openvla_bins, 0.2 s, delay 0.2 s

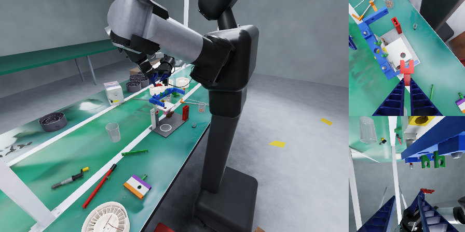R -105 -216 946, -30 76 -58, 94 14 -31, 41. L -101 -165 802, 40 62 67, 40 54 -74, 11. Camera 644, 0 -83 -56

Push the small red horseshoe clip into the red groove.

128 128 128 128 128 128 104 116 137 138 128 107 110 0
